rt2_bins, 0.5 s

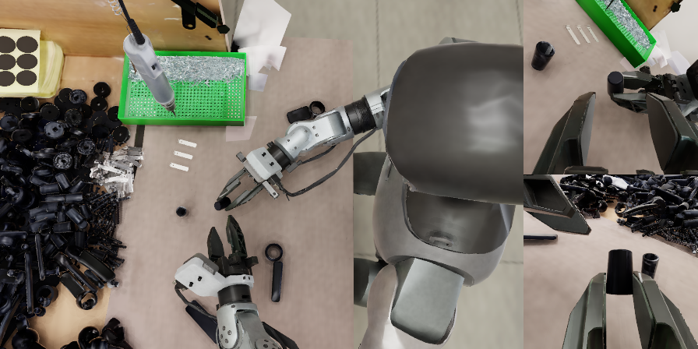R 262 61 57, 53 84 -10, 85 -53 4, 16. L 249 108 89, 47 -82 -31, -56 -55 62, 38. Camera 167 162 756, 7 -23 -97, -95 -30 0

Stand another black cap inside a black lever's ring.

0 128 128 129 127 128 128 255 128 128 128 128 128 129 133
